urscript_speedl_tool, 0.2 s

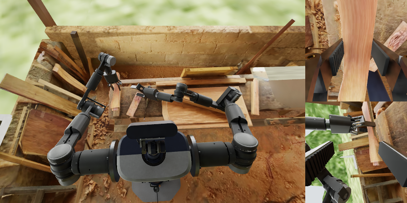R -144 965 577, -80 42 44, 37 91 -20, 72. L -311 1134 689, 8 99 -12, 99 -6 14, 42. Camera 1253, -2 89 45, 100 2 0

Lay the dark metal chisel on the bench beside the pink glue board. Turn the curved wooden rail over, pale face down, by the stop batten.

speedl(in_tool([-0.003, 0.001, 0.001, 0.00, -0.01, 0.02]), a=5) # right
rq_move(0) # right
speedl(in_tool([0.019, 0.002, 0.084, 0.18, 0.22, 0.91]), a=5) # left
rq_move(152) # left
